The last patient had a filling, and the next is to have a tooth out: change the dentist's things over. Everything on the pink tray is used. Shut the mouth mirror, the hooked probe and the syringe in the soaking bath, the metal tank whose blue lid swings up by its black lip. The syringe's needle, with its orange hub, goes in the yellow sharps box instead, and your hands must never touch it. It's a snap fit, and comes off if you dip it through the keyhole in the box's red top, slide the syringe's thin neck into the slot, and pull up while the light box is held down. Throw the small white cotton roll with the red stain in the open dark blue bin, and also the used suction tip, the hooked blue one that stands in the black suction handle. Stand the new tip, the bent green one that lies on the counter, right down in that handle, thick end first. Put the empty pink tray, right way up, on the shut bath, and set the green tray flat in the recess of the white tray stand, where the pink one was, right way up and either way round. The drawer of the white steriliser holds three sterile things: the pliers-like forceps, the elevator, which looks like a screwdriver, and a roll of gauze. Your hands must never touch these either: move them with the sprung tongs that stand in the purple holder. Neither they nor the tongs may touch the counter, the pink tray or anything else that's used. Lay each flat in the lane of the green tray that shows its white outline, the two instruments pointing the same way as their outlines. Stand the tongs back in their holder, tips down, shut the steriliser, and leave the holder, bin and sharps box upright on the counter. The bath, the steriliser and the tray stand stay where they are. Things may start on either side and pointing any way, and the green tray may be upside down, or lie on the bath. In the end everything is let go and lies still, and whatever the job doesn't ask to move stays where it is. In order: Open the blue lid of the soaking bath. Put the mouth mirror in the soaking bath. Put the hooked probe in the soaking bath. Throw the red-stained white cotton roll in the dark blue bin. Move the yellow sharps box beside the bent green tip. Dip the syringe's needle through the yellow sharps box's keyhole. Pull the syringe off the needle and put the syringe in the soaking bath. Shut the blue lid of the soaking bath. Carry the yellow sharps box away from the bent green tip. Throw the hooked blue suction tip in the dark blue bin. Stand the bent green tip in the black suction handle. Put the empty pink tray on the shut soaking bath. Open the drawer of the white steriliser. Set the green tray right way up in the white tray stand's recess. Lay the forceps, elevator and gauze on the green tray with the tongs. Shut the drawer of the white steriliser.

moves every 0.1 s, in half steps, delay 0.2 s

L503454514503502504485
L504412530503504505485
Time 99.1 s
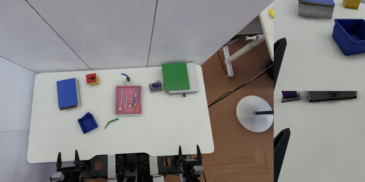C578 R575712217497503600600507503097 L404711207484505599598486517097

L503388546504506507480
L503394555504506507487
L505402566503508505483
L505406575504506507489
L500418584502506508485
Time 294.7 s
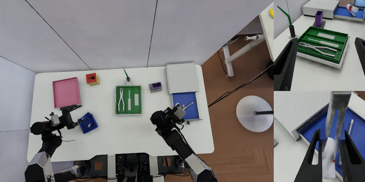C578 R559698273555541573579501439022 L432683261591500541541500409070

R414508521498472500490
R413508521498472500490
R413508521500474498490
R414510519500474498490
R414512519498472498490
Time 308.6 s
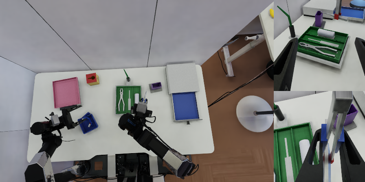C578 R510690281521542588598497479020 L432683261591500541541500409070

R445530501500484500490
R443534501498484498490
R431538503498478498490
R420540506500476500490
R445534501498484500490
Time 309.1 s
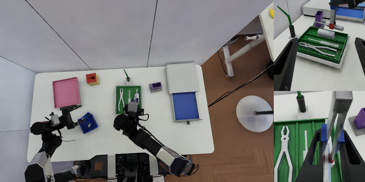C578 R496695282505542591600498495020 L432683261591500541541500409070

R473544497498492498490
R489550498
R493548497
R495544497
R495528497498498498514
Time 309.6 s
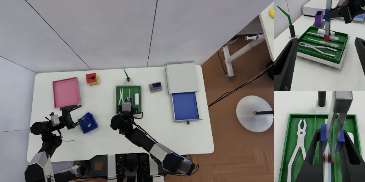C578 R490704283499542591600498502020 L432683261591500541541500409070

R495516497
R493506497
R496506499500500500491
R496506499500500500490
R495508497498498498494
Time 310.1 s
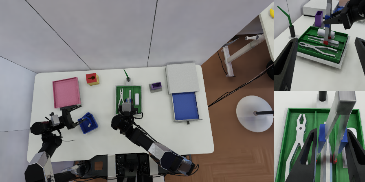C578 R489706283499542591600498502029 L432683261591500541541500409070

R498504498
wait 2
R500488498500500500507
R500472498
R498452500
R500438502
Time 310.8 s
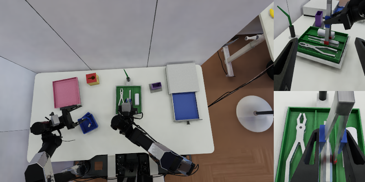C578 R489706282499543590600496503027 L432683261591500541541500409070

R500454502
R500476502
R500490500
R502492502
R502492500
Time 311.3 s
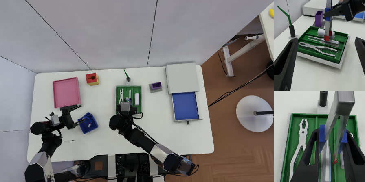C578 R489700282499543590600496503027 L432683261591500541541500409070

R502492500
R502492502
R502494502
R502494500
hold
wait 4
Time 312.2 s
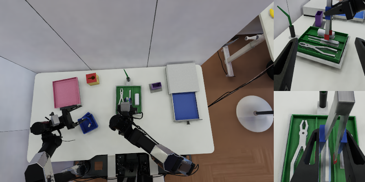C578 R489699282499543590600497503027 L432683261591500541541500409070

R524492516500498502500
R547484531500494500500
R567476542500496500500
R576472546502498502500
R576472546503498504500
R576476544503498504500
R576478546502498502500
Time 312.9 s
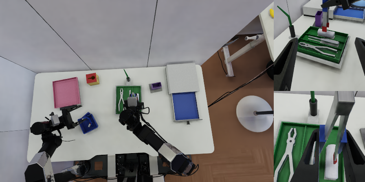C578 R501695291492543590599497510027 L432683261591500541541500409070

R578482546502498502500
R576486544500498502500
R578492544500498500500
R578494546502498500500
R574498544502498500500
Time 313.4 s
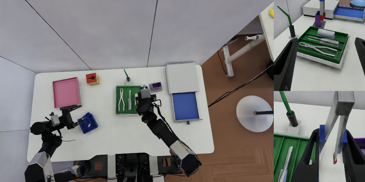C578 R515692300486542590599497517027 L432683261591500541541500409070

R553500530
R544504524
R535506522500498500500
R535508522
R534508520498500500500
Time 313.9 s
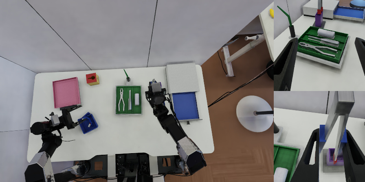C578 R525692307485541590598496519027 L432683261591500541541500409070

R525508515
R521510514498498500500
R519510513
R519510513
R517510513
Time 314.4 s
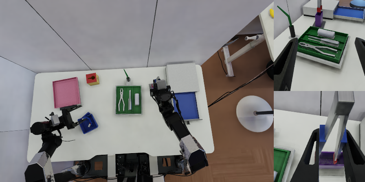C578 R530692309483541589598497520027 L432683261591500541541500409070

R514510511
R510508508
R505510505
R501510504
R498508502
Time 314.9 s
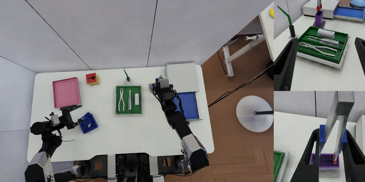C578 R532692310483541590598497520027 L432683261591500541541500409070

R498508502
R500508502
R500508502
R500504502
hold
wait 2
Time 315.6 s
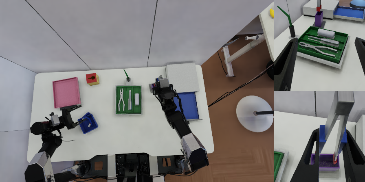C578 R532693311483542589598497520027 L432683261591500541541500409070

hold
R500512500500498500500
R500524500
R502550500
R500566500
R500580498
R500580498
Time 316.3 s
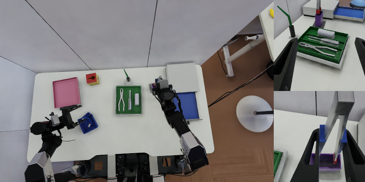C578 R532701311482540590598497521027 L432683261591500541541500409070

R500556498
R500540498
R500534500
R498522500500502500523
R500512498500502498523
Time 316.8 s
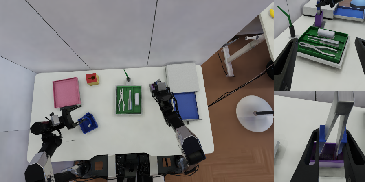C578 R532711311482541589598497521027 L432683261591500541541500409070

R498506498500500498513
R498502498
hold
R498502498
hold
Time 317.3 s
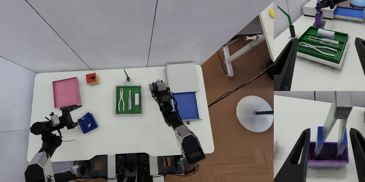C578 R532713311483542589598496520049 L432683261591500541541500409070

R500498488
R502492479
R503488475
R502480481
R503482483
R503484485
R503486483
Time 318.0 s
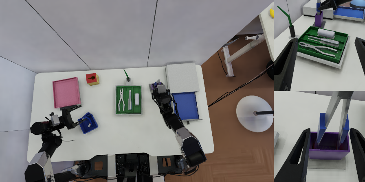C578 R533713307483543589598496521049 L432683261591500541541500409070

R503484483
R503486483
R502486489
R501488494
R500490498
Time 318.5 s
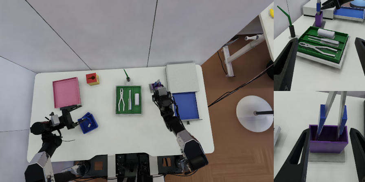C578 R534712304483543589598496521049 L432683261591500541541500409070

R500492498
R500492500
R500492500
R502494500
hold
hold
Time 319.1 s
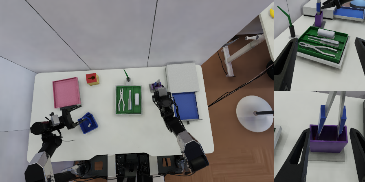C578 R534711304483542589598496521049 L432683261591500541541500409070

hold
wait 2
R520500478496502501500
R540502453492502502500
R553496440492504500500
R539488462
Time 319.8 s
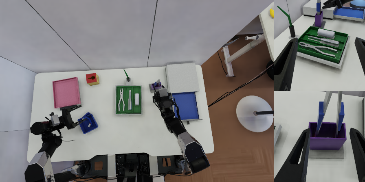C578 R536712300483545588598497520049 L432683261591500541541500409070

R537488460496504501500
R543496451492502502500
R555498438490504500500
R557494440492506500500
R557494438492506500500
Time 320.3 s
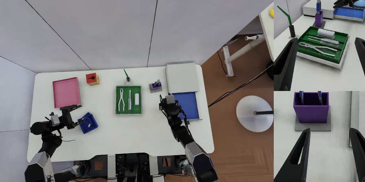C578 R546713288485551585598498518049 L432683261591500541541500409070

R557496438492504500500
R557498440494504499500
R559500439494506501500
R559504439492508502500
R559504439492508500500
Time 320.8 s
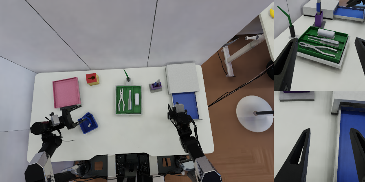C578 R558714274488558581599499516049 L432683261591500541541500409070

R557506440492506500500
R557508440492506500500
R559510439492508500500
R559512439492510500500
R560514441494510499500
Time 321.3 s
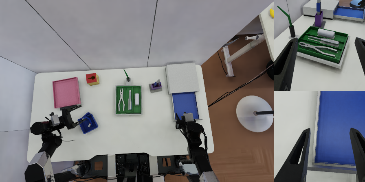C578 R571718259490566575599500513049 L432683261591500541541500409070

R558520442494508499500
R558526442492510500500
R550524453492512502500
R534540475496510501500
R519558492498506500500
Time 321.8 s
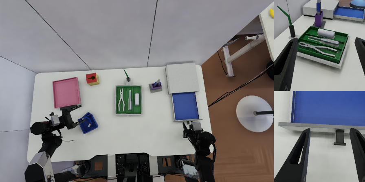C578 R581723247492570571599500511049 L432683261591500541541500409070

R506552511
R499536527494502501500
R495518546
R488514553494496501500
R489510567495496503500
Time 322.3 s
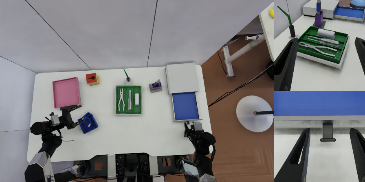C578 R583730251496569572600499506049 L432683261591500541541500409070

R489508578
R491508567
R491510569
R490510573
R491510565
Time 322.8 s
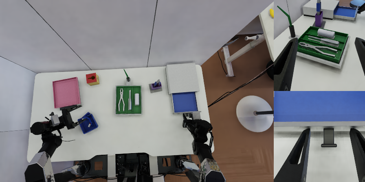C578 R582730265495570571600501507049 L432683261591500541541500409070

R491510567
R490510573
R491510565
R491512567
R492512571
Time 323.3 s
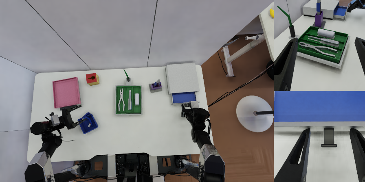C578 R581730281495570571600501507049 L432683261591500541541500409070

R492512565
R494512550
R494512540
R495512527
R495512517
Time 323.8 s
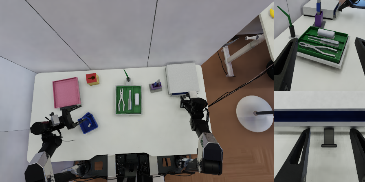C578 R580730294494570571600501507049 L432683261591500541541500409070

R498502492
R499490476
R500476461504498499500
R504462456506498499500
R505450454510500500500
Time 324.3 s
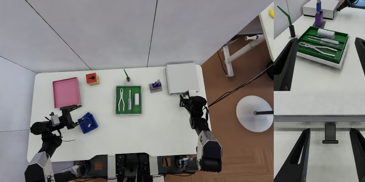C578 R579730291494571570600501508049 L432683261591500541541500409070

R506442456512500500500
R504460471508500500500
R504476487
R501494496
R501502496
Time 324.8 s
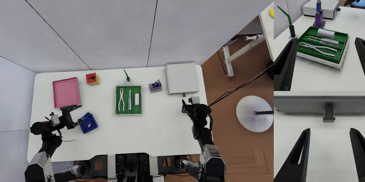C578 R580720284494566575600500508049 L432683261591500541541500409070

R500504498
R500506498
R500504498
hold
hold
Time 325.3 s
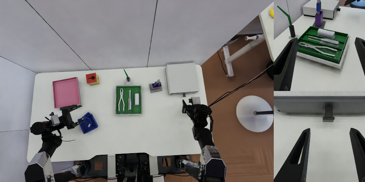C578 R580721284494566575600500508049 L432683261591500541541500409070

hold
hold
hold
hold
hold
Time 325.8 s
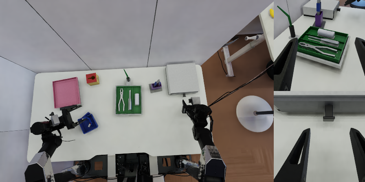C578 R580721284494566575600500508049 L432683261591500541541500409070

hold
hold
hold
hold
hold
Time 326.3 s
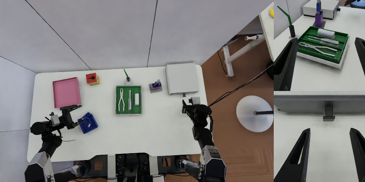C578 R580721284494566575600500508049 L432683261591500541541500409070

done
